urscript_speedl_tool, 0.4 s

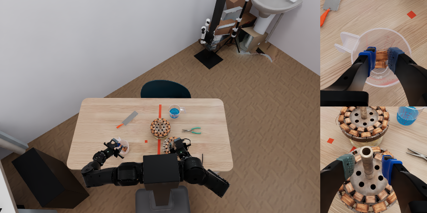R 61 1198 389, -33 57 75, 91 0 41, 39. L -298 1264 396, 45 64 62, 81 0 -59, 18. Camera 1370, -2 88 48, 100 2 0

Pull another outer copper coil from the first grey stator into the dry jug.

speedl(in_tool([-0.001, -0.002, -0.002, 0.42, -0.01, -0.28]), a=5) # right
rq_move(148) # right
speedl(in_tool([0.033, 0.030, -0.004, -0.02, 0.01, 0.00]), a=5) # left
rq_move(173) # left
